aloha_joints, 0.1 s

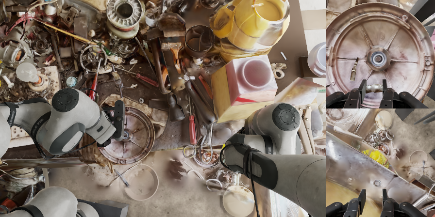R joints 19 9 -2 -153 8 166 142, 416 -181 62, 5 5 -100, -73 69 -1, 32. L joints -93 -26 112 -163 47 160 52, 320 270 36, -6 -21 -98, -98 -17 9, 32. Camera 187 60 1212, 21 4 -98, 20 -98 0
[-1.628, -0.459, 1.950, -2.851, 0.813, 2.799, 0.908, 0.35, 0.330, 0.153, -0.027, -2.673, 0.148, 2.892, 2.473, 0.36]

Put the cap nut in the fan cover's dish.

[-1.638, -0.456, 1.964, -2.854, 0.820, 2.803, 0.899, 0.05, 0.330, 0.152, -0.024, -2.669, 0.152, 2.880, 2.471, 0.36]
